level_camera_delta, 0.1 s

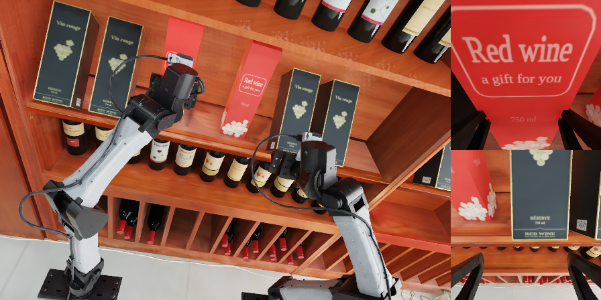R 342 523 565, 1 43 90, 100 -1 -1, 97. L -17 451 694, -3 22 98, 100 2 3, 77. Camera 1324, 19 68 71, 96 -27 0

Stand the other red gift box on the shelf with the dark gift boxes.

R500500500500500500501 L509517522499506499460
